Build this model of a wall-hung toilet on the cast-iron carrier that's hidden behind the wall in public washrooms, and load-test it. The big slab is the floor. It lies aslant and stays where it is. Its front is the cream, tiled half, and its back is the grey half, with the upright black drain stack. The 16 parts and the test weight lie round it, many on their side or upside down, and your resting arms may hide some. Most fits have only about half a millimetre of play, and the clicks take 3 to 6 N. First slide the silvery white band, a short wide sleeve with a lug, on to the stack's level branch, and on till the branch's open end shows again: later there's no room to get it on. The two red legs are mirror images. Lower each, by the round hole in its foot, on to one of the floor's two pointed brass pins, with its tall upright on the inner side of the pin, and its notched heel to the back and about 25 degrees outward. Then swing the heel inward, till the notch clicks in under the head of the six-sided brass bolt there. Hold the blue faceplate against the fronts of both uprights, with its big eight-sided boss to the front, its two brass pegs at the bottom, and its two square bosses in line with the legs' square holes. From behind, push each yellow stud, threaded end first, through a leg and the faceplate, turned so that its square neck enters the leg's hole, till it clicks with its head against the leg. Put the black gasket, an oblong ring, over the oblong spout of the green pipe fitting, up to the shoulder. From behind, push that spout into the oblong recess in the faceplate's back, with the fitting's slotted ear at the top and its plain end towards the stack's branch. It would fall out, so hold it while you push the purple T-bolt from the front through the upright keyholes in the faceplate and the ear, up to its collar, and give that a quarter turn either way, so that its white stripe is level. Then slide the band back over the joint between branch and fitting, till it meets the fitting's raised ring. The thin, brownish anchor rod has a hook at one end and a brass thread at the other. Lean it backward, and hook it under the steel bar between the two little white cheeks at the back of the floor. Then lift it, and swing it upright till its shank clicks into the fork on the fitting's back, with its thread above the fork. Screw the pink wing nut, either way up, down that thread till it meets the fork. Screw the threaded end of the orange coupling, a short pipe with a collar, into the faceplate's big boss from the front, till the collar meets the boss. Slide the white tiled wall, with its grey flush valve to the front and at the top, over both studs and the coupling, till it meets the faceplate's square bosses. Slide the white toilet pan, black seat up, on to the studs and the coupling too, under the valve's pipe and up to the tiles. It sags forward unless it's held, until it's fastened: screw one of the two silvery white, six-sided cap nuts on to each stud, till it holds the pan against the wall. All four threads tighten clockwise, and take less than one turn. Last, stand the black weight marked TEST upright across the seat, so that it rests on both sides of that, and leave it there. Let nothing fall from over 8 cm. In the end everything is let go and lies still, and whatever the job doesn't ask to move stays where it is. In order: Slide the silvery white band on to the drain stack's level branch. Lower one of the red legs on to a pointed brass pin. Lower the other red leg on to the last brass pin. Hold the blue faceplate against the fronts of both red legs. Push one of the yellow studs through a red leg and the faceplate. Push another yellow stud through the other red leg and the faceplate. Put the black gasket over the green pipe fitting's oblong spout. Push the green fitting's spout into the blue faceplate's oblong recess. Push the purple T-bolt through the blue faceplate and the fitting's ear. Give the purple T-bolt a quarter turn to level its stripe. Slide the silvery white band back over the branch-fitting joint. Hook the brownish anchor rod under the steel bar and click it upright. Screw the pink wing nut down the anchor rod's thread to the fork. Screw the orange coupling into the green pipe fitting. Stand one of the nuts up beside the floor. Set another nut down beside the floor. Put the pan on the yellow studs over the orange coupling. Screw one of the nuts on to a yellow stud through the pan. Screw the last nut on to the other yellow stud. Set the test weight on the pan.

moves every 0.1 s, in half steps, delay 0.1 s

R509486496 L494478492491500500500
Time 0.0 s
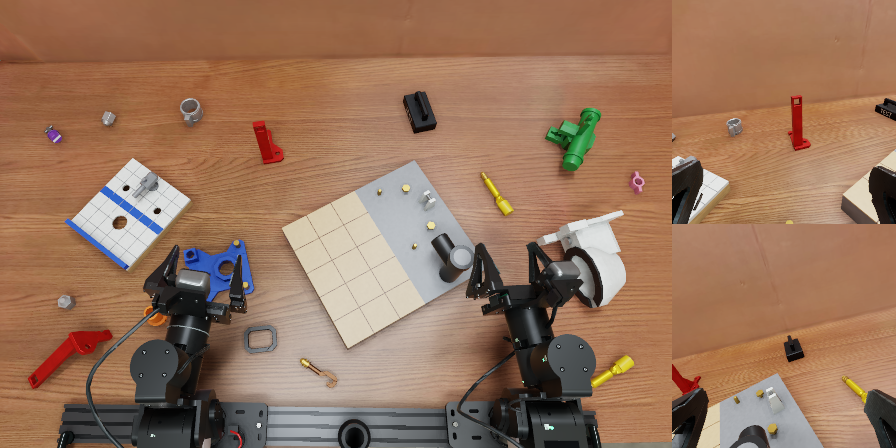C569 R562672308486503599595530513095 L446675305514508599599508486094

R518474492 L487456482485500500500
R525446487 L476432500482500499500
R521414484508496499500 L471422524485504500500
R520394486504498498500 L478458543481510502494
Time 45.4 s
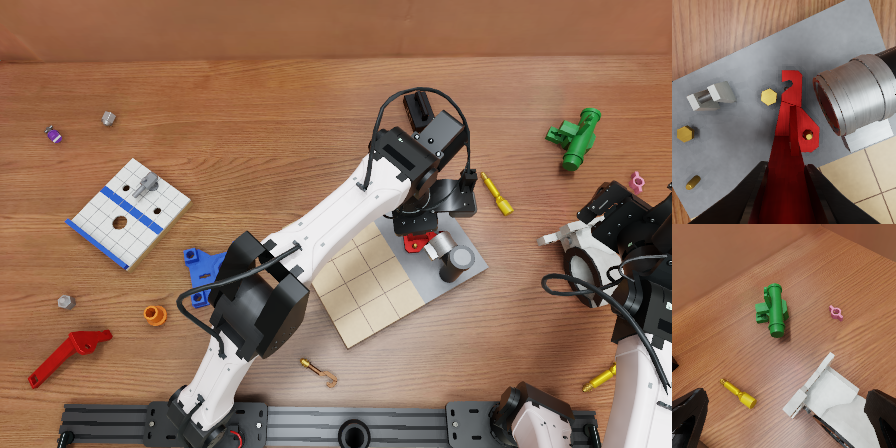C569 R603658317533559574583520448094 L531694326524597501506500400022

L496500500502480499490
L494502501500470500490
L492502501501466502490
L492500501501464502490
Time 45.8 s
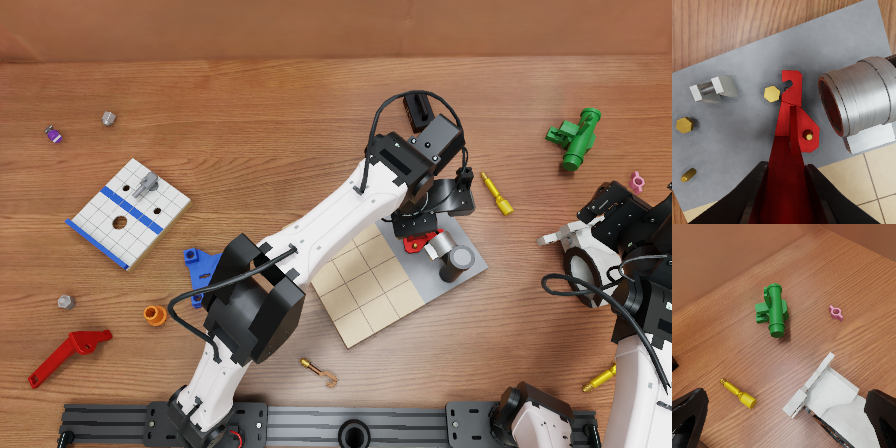C569 R603658317533559574583520448094 L530694325525597504515500401022

L491500500501462502490
L489502500498458501490
L487502501496452502490
L487502499494446501490
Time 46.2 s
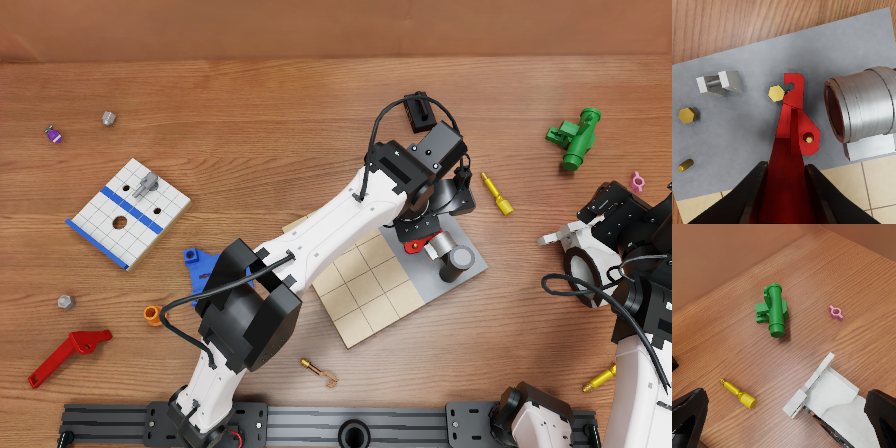C569 R603658317533559574583520448094 L530694325525597508526502403022

L488502497496450502490
L489502496499466503490
L492502497499478503490
L493502499499488503490
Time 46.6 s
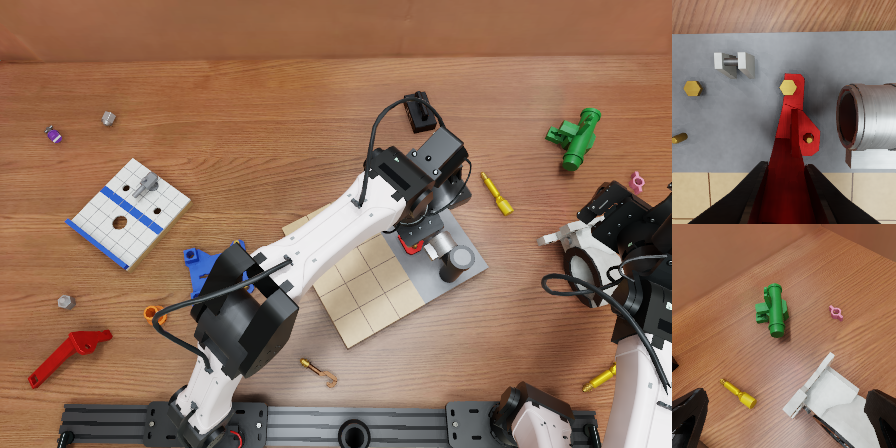C569 R603658317533559574583520448094 L528694324523597512546501411022

L493502499499494503490
L495502498
L495502498
L495502498
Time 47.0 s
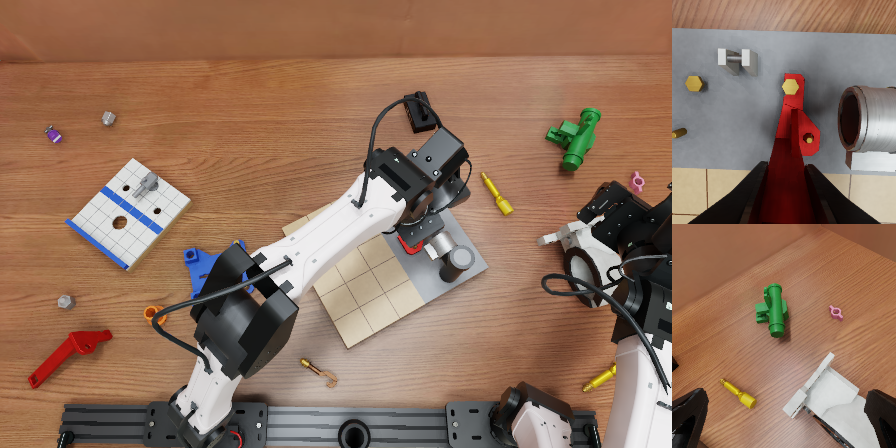C569 R603658317533559574583520448094 L528694324522597513548500413022

L495500498
L495502498
L497502497
L497502497
L497500499
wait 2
L499500503501498497490
L502500504503498497490
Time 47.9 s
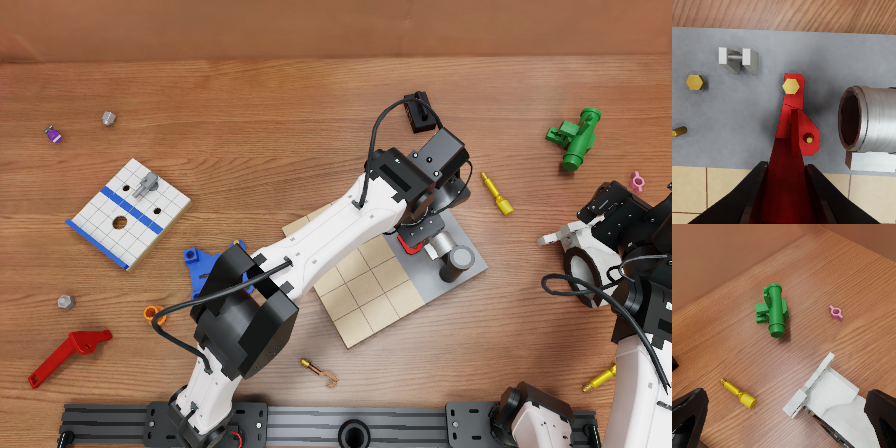C569 R603658317533559574583520448094 L528694324522597513549501413022

hold
hold
L501500502502498499514
L501500502500498500514
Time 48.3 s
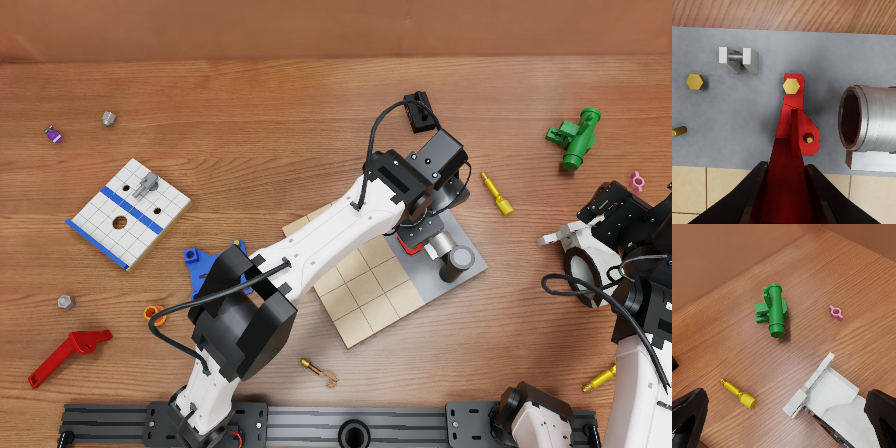C569 R603658317533559574583520448094 L528694324523596514549501413023

L501500502500498500512
L504496505
L506496504
L506496504
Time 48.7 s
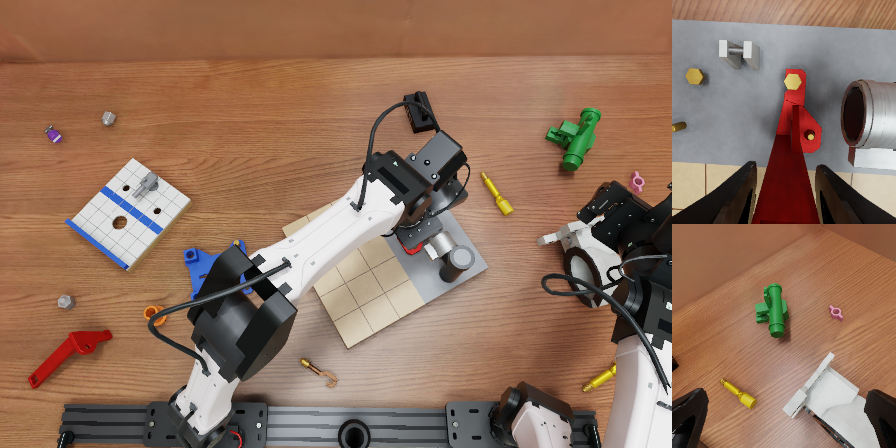C569 R603658317533559574583520448094 L527694324521597513550501414035

L499482503
L491466504
L488448503
L494428505506500493500
L501434506507500490500
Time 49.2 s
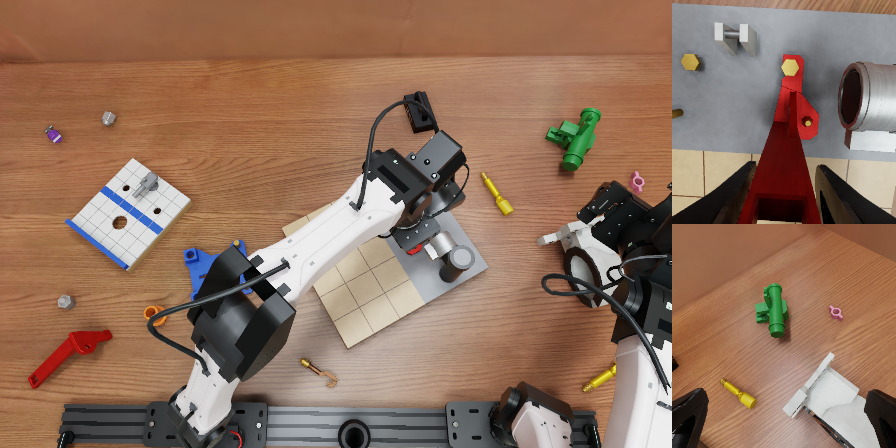C569 R603658317533559574583520448094 L525693322519598511550500414035

L504452509507500490500
L504470509506500493500
L501480508
L501482508
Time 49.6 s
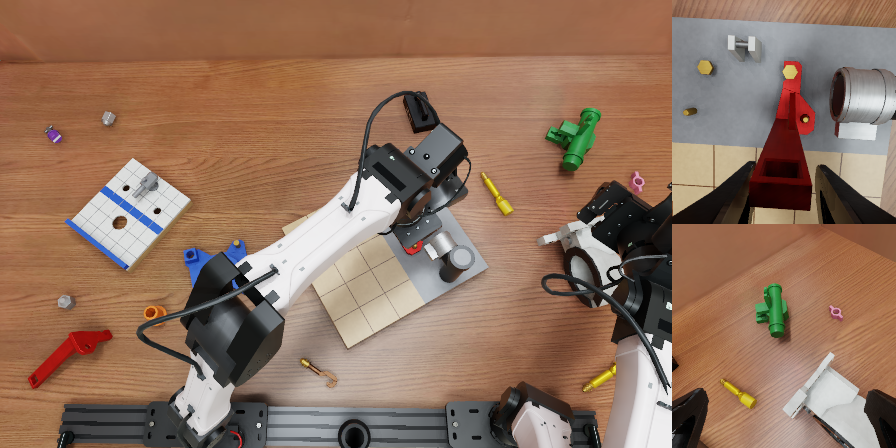C569 R603658317533559574583520448094 L525688322521597513550501414035

L501482508
L501482508
L501484508
L499488507
L498494505
hold
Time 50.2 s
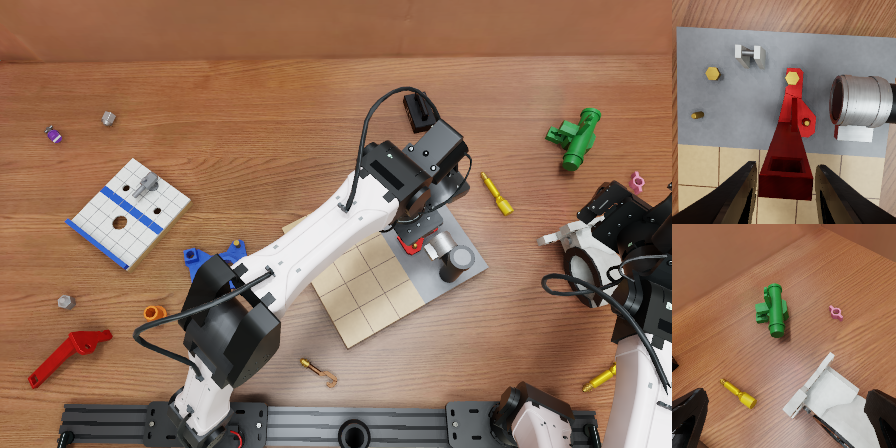C569 R603658317533559574583520448094 L526685323522596515551501414035

hold
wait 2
R499502498499500498500 L485492487
L472482477
L461488463500504500500
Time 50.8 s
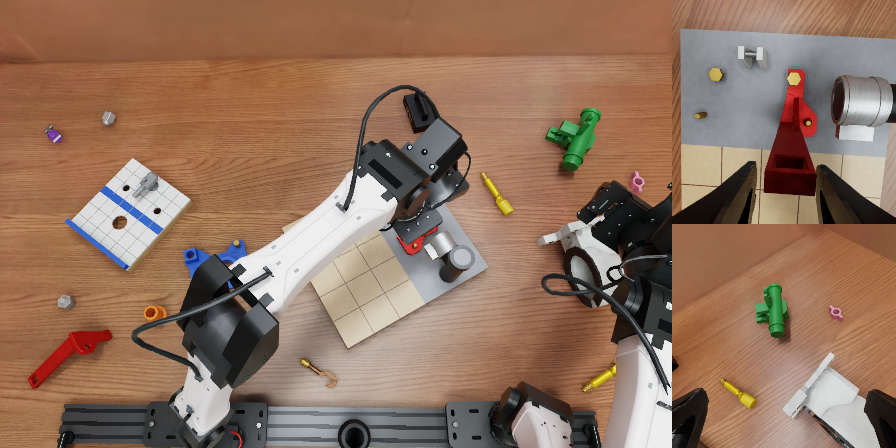C569 R603658317533559574583520448094 L525684323523596515550502414035

L455504454500508500500
L465522461507518497500
L476530471513528494500
L480530474519536494500
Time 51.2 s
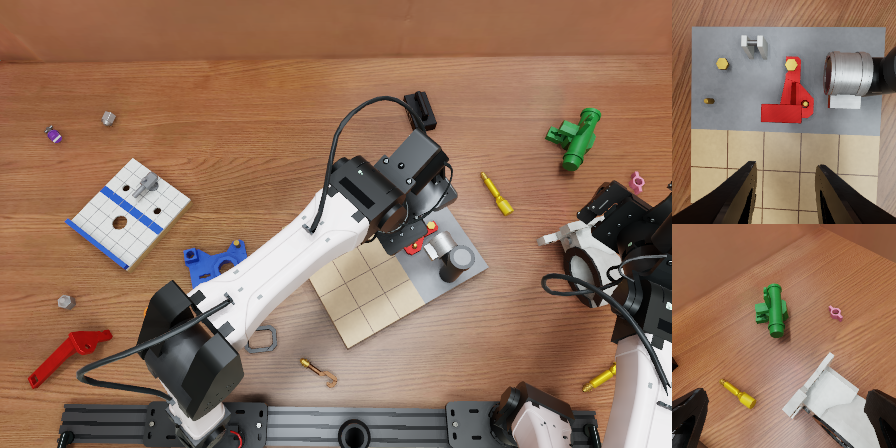C569 R603658317533559574583519448094 L520680319528594521546506412035

L483530472520540495500
L484530470522542495500
L484530470523544496500
L484532470523542498500
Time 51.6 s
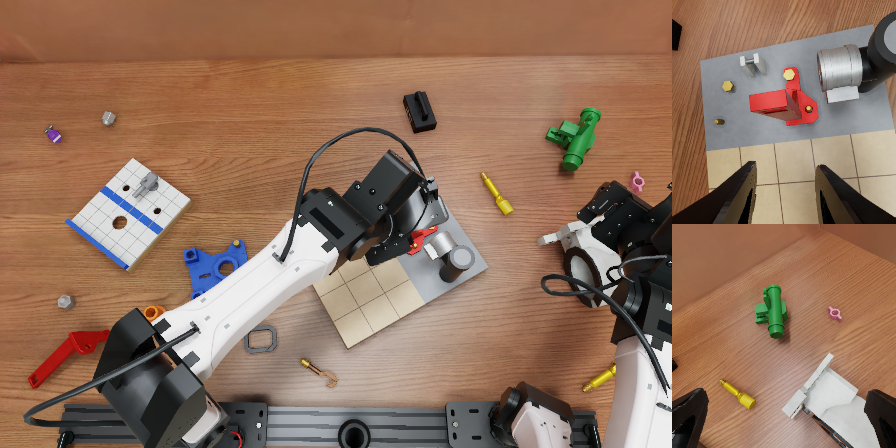C569 R603657317533559574583519448094 L518680318539587530531518407035

R498504501 L487534471525542497500
L489536470526542499500
L486538469526542499500
L489538470527540501500
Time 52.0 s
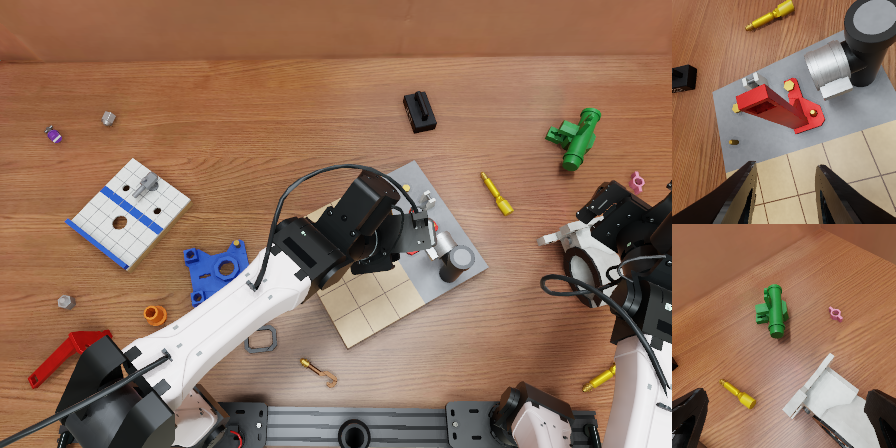C569 R603657317533559574583519448094 L518680316550578537514535407035

L490538469527538501500
L493538470529538502500
L493540470529538502500
L493542470532536503500
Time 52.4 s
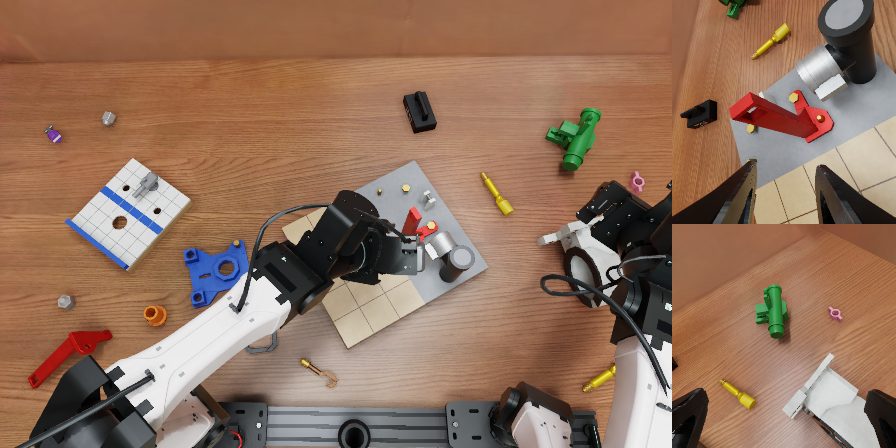C569 R603657317533559574583519448094 L517680315560567543501554416035

L493542470532534503500
L493544470531534506500
L496542471533532505500
L498542472534532507500
